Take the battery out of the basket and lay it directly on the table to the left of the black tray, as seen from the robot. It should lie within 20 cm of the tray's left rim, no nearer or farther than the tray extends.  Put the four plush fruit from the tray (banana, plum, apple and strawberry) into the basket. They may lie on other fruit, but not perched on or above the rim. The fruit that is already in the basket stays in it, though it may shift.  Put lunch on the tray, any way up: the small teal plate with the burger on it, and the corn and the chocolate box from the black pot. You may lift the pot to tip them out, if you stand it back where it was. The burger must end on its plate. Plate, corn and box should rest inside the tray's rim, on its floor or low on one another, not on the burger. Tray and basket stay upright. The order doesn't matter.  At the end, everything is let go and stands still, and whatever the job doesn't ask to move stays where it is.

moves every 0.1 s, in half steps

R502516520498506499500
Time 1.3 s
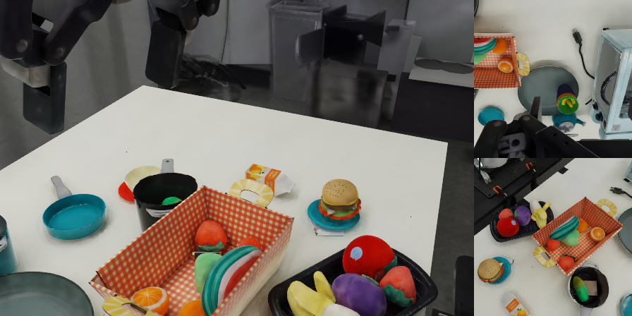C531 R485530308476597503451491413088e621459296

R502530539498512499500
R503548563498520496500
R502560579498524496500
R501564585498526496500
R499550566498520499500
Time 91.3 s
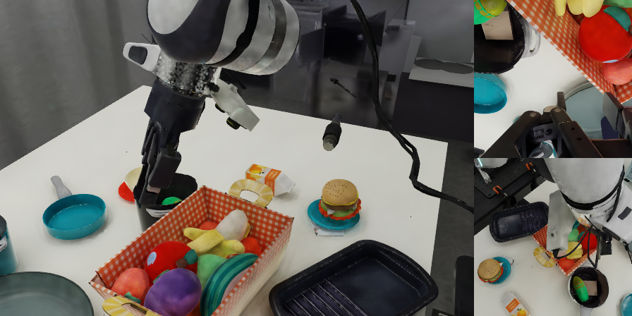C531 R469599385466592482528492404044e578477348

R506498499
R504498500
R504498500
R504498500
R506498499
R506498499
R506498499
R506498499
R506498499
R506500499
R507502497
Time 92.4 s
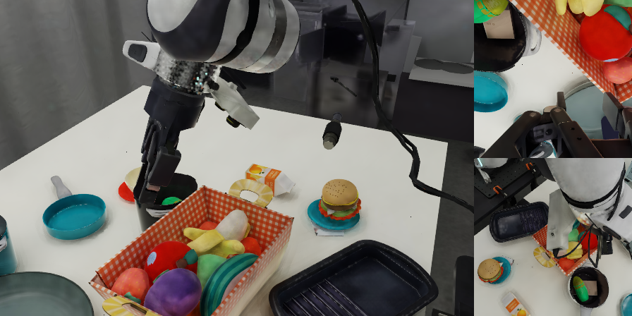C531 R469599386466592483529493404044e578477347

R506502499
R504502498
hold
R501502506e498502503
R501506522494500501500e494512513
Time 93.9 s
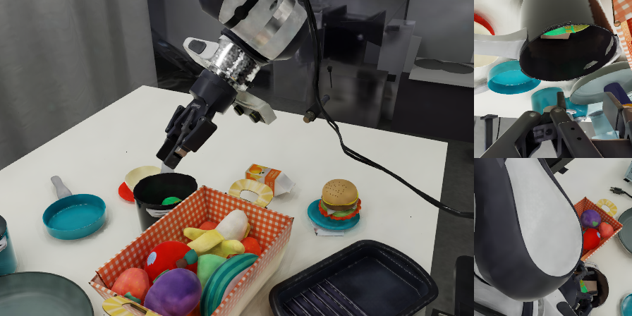C531 R471603418442568454545480413044e572499365

R453510582504470557500e464640553
R458508563507472552500e469628542
R465508544508474543500e474612533
R471514527507480530500e478592524
R480518513505484518500e485570516
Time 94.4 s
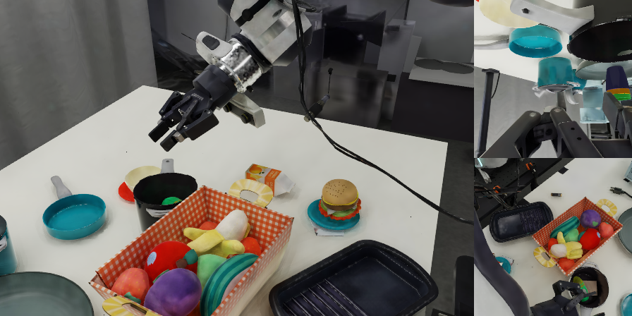C531 R466600428431552449558497419044e569513370

R485522505504488509500
R491522499501490506500
R494524498498492503500
R497524498499494502500
R499526497
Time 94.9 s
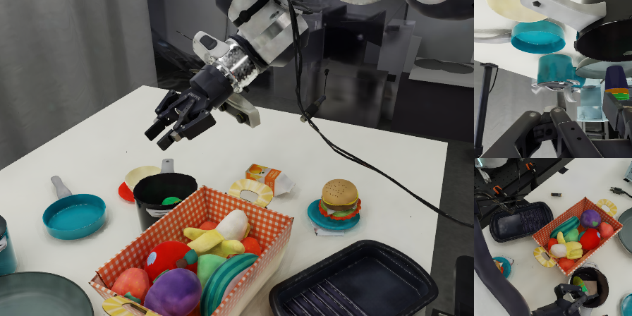C531 R465601429431551448560500420044e568516371

R498524499
R498516499
R496506502
R498498503
R499494502
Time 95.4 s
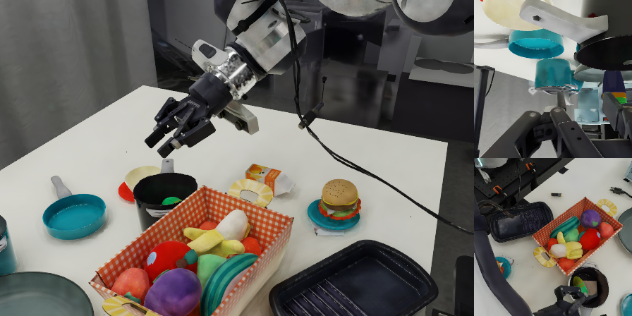C531 R464604428432550447562500421044e567519372

R502494501
R503496499
hold
R502498497
R502498497
R502498497
R502498497
R502498497
R502498497
R502498497
R502498497
R502498497
hold
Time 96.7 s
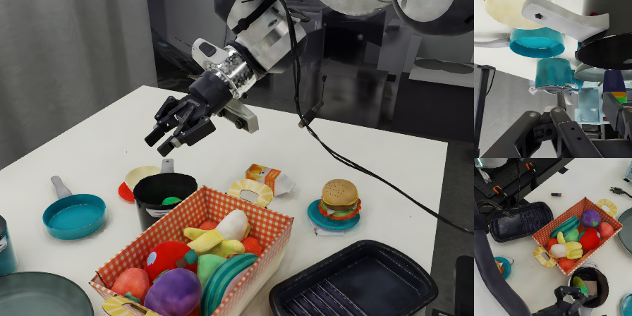C531 R464603429432550447562500421044e567519372

hold
hold
hold
hold
hold
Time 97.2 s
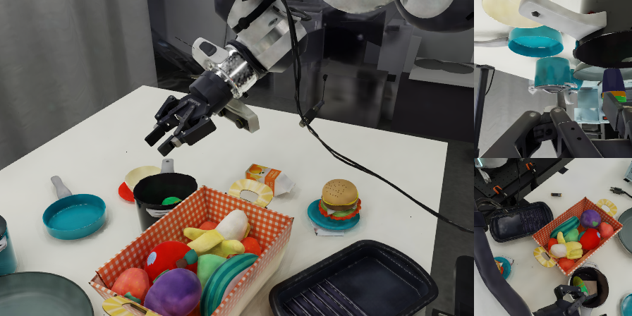C531 R465603428432550447562500421044e567519372

hold
R496516500
R492530497
R486542496
R483550497
R479554499
R478554501
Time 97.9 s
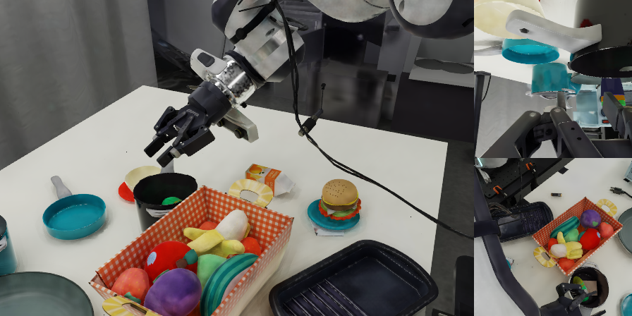C531 R464608426433550446562497421044e566520372

R481540507
R480536509504500505500
R481532512506500506500
R480532513506500506500
R480528513506500506500
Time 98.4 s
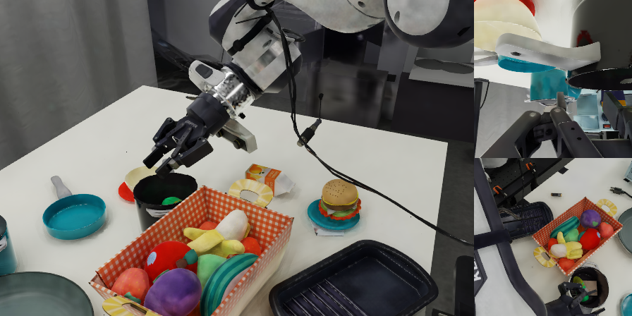C531 R463613424433550445561496421044e566523372

R477528514506500506500
R477528514506500506500
R477530514507500507500
R478528512507500507500
R480524513506500506500
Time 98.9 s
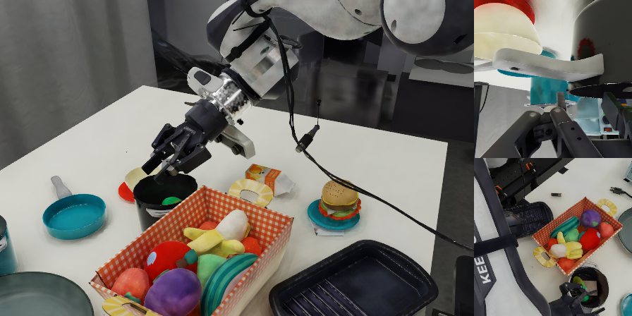C531 R463616423433551445561496421044e565524372

R482518514506500506500
R480514516506500506500
R482512517506500506500
R482512517506500506500
R483510515506500506500
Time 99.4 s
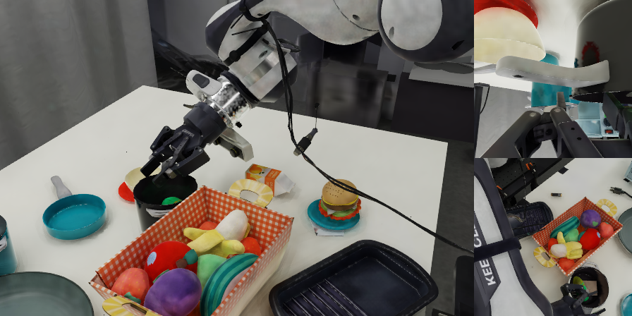C531 R462617424433551446561497421044e565526372

R487506513504500505500
R491498511
R497494508
R501492506
R503494502
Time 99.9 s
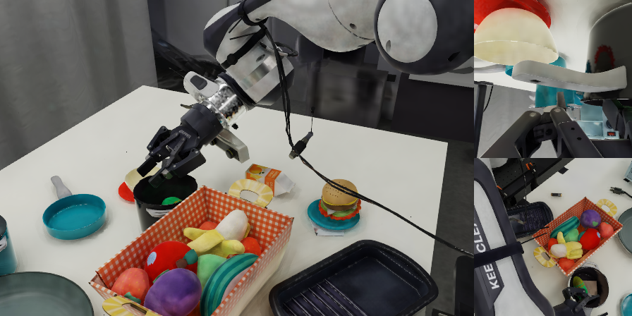C531 R460618426432550447561500421044e564529372

R506496499
R505498496
R504500493
R503500492
R504500493
R504500493
R504500493
R506500494
R503500495
R503498495
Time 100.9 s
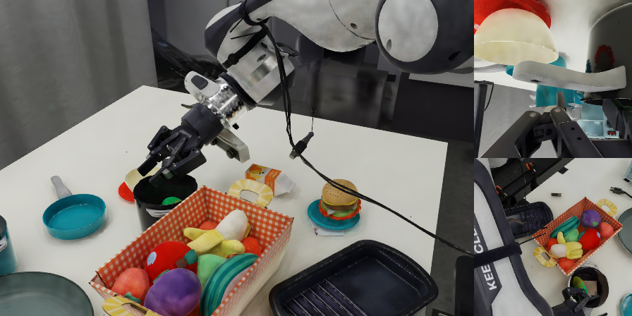C531 R460618426431550447561500421044e565529372

R502498497
R502496497
R502496497
R502496497
R502496497500498500460
R503498499500498500460
R503500499501498498460
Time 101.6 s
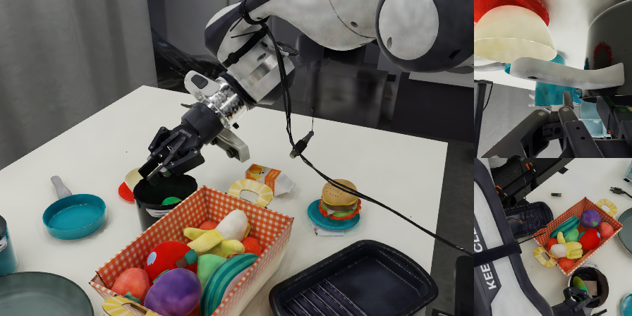C531 R460617425432550447561500421027e565529372

R502502501501498498468
R502502501501498498478
R502502501501500498487
R502502501501500498494
R501502503500500500494
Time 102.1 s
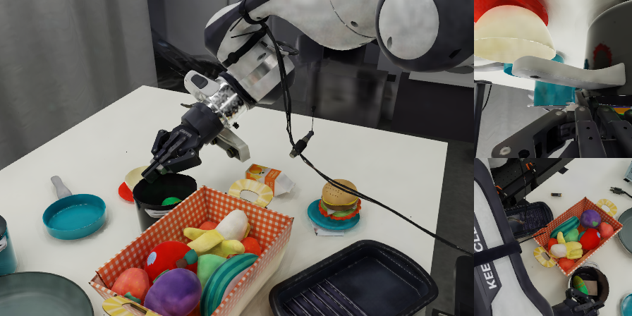C531 R460617425432550446562500421006e565529372

R501502503500500500494
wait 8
R493490507
R484476511
R477458514
R473442513
R471426512
R472414511
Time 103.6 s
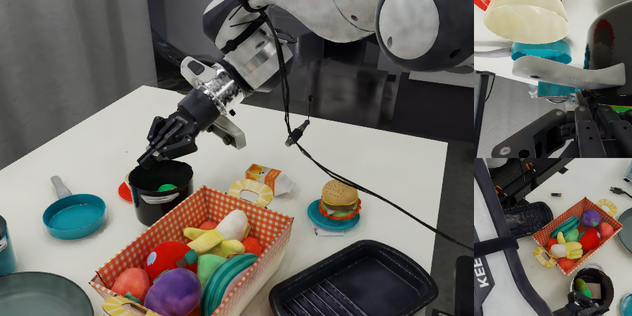C531 R458610428432550446562502422006e565528372

R477400507
R481388504
R504384505499500494494
R526384507501498491494
R563392509503496488494
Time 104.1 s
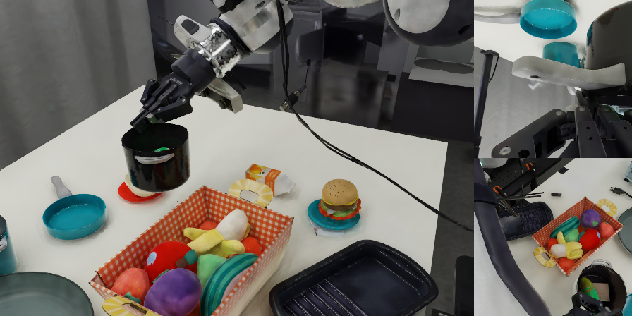C531 R458592430433552446564503423006e566520371

R593398506504494486494
R608424497505494484494
R612446488506496483494
R608466476508494484494
R577480468506496487494
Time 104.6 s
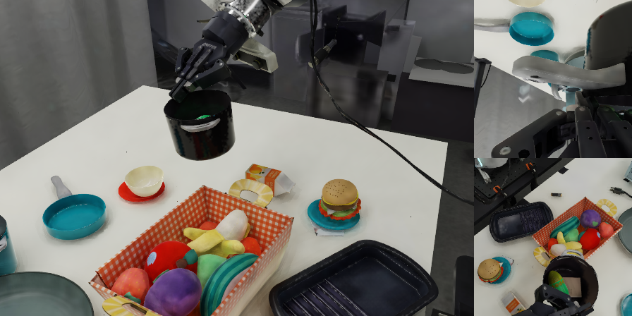C531 R476581434442562447567500426006e571506369

R572486460507494488494
R577492456511494486494
R589494457515492484494
R566492463515496488494
R566490463517496487494
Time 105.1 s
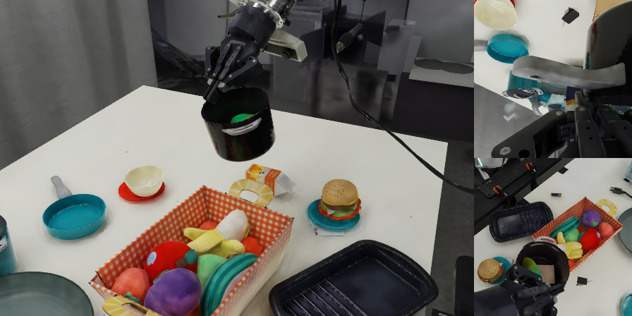C531 R491580430451570448571497430006e574495363

R568494463521496485494
R571498462522496483494
R576500458525496483494
R581500454528496482494
R579502453528496482494
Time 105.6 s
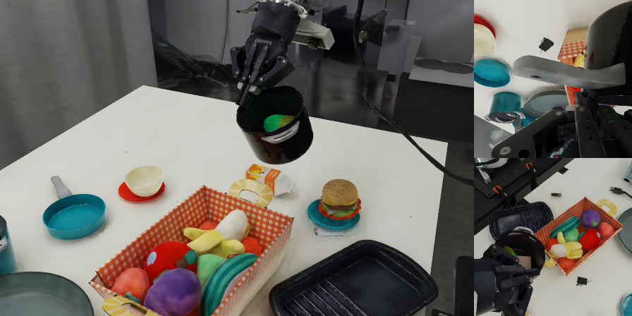C531 R506581426463582455574496432006e577483354

R582502448529494480494
R583504443533492478494
R574504447531492481494
R571508440533492481494
R571510436534492479494
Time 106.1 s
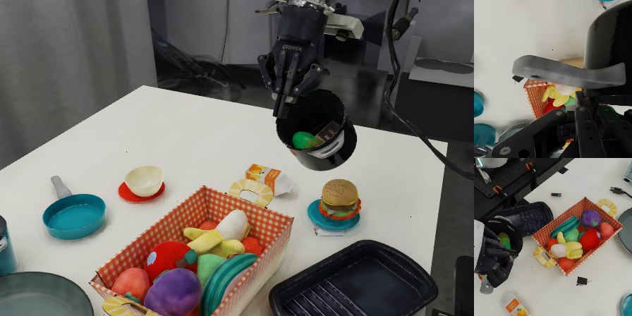C531 R522584420480593468578495437006e582472342

R557508444530494483494
R547514433530496483494
R541520427532496483494
R536524428531496484494
R530532419533494485494
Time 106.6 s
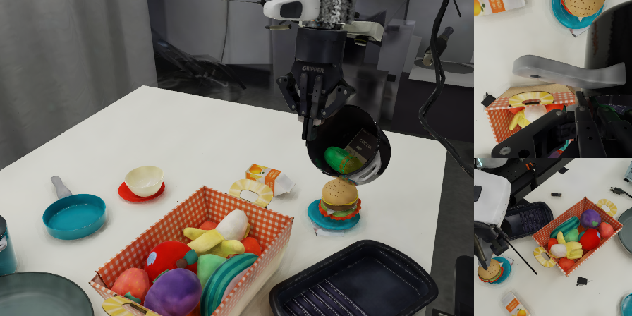C531 R532589410496599484581494442006e588465331

R524534416532494487494
R523538415534494488494
R518542415535494486494
R514546414536494487494
R507540424534494491494
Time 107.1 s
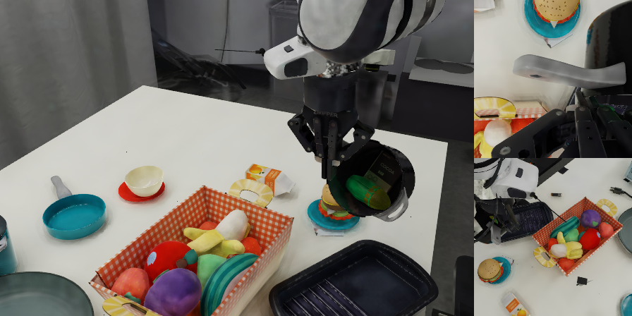C531 R539599397511599502584492447006e593462324

R506546430538494488494
R509550437544494487494
R506556445546496487494
R501558449542496489494
R490544460529498495494
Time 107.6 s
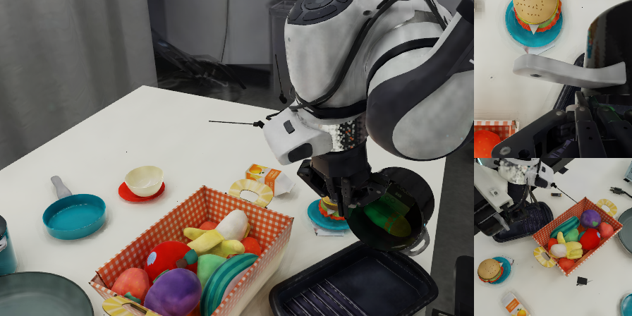C531 R545610388525592529586492450006e591462322

R480538471524500499494
R472532480524502499494
R471528482528502494495
R471528479530502490495
R469518485523502493494
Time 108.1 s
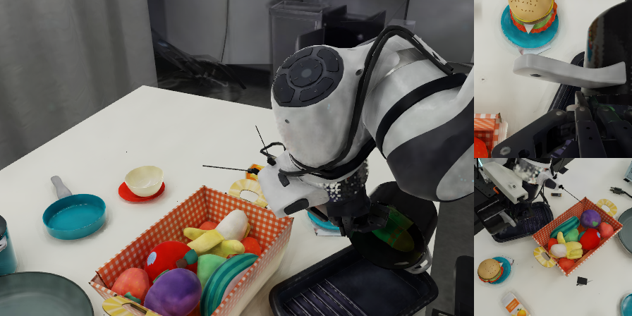C531 R546615385531585543586494450006e585464324

R465514488523502493494
R468512491525502494495
R469510492526502493495
R470512488529502492495
R469512485530502490495
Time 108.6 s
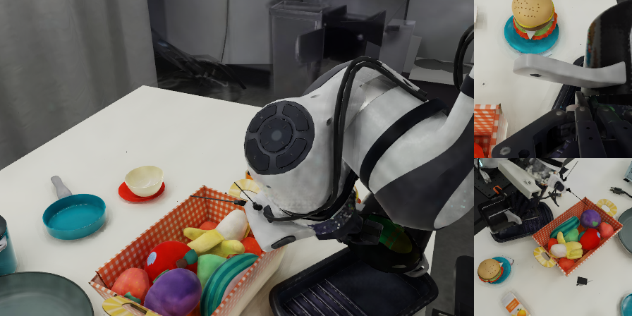C531 R544617384537575554586494449006e577467323

R467512484530500490495
R467512484527500491495
R469512485526500493495
R473510490518500497495
R475510491512500500495
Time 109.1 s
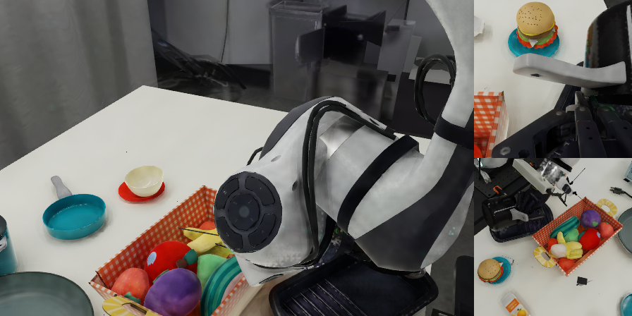C531 R543618382543563564586494449006e569471322

R478508493507500504495
R480504494504502505495
R481502493504502505495
R482504491
R485504490
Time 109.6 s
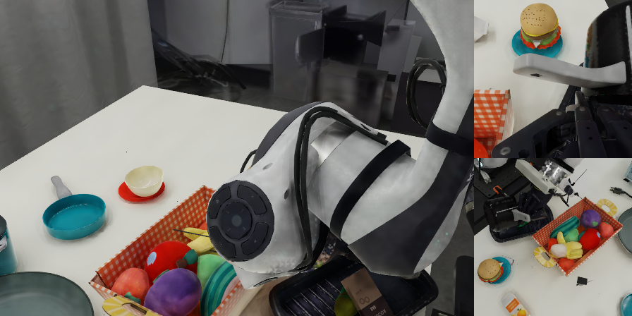C531 R541618382542562566586496448006e568472322

R491506492
R496504495
hold
hold
hold
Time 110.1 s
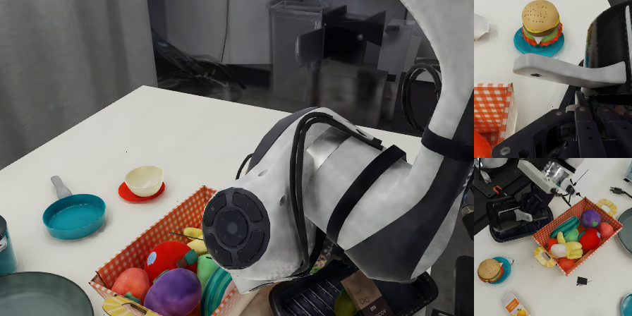C531 R540619381542562566585497448006e568472322

hold
R503488502492500505495
R504478505485500509495
R504462509470500517495
R506446513457498523495
R511432516450498527495
R511424516446498530495
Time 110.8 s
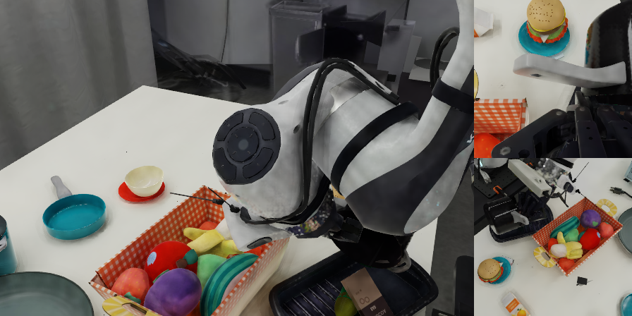C531 R538613385537575554585497447006e577467323

R509424513445496534495
R503426511445496534495
R497430517447496535495
R491432525449496536495
R485434543452498538495
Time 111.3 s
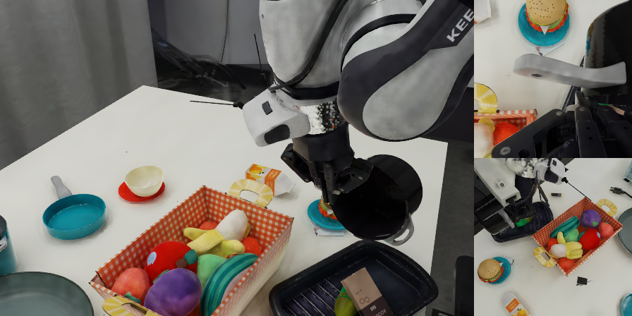C531 R538601390523594525584494446006e593461320

R479434560455500538495
R472434579458504537495
R470434590459506535495
R465440594460508534495
R458448597461508532495
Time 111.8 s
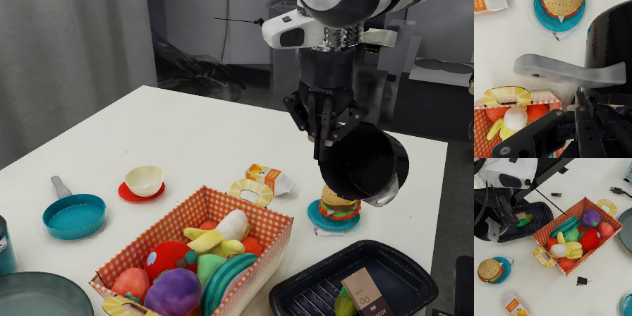C531 R535589401502600496581496441006e595461323

R464468579472504525495
R454476580472506525495
R447478577470508529495
R431476579464508534495
R421476585465508537495
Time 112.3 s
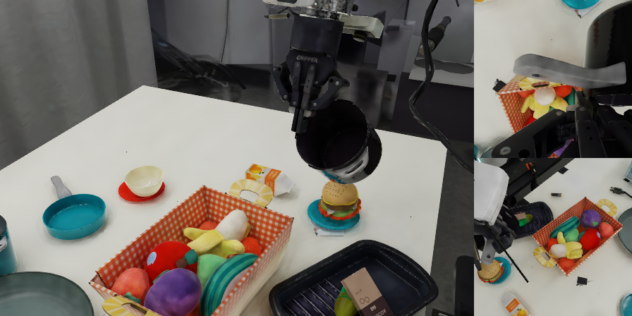C531 R526584411484596475576496435006e588466333

R438484572475504529495
R430490567478504527495
R421492559477504528495
R419488553479504529495
R414488557479504529495
